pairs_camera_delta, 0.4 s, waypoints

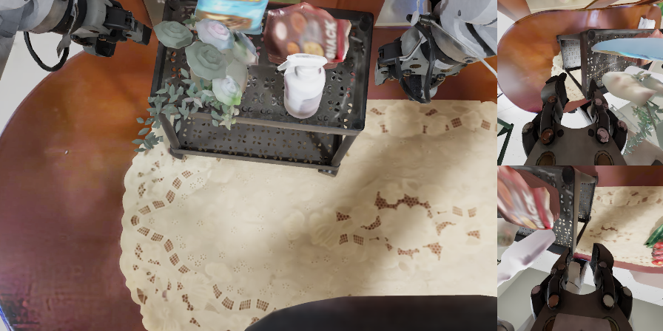R 184 -110 812, -26 20 94, 96 7 25, 38. L -154 -168 828, 43 6 90, 90 5 -44, 37. Camera 1094, 0 -21 -98

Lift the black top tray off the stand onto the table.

R: position x=-14 y=-2 z=+3 rotation rx=+0.0 ry=-1.8 rz=+6.7 grip=-1 | L: position x=+16 y=-6 z=+4 rotation rx=-5.1 ry=+2.5 rz=+1.1 grip=+1
